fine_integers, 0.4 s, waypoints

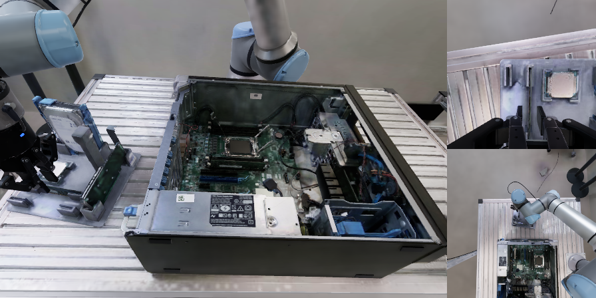R 469 -459 55, 0 0 -100, -98 18 0, 24. Camera 760 -116 476, -69 5 -72, 2 100 6
46891,-45947,5484,20129,-24107,-51,2437

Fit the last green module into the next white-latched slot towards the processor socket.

46894,-45839,3505,20104,-24127,-101,2470
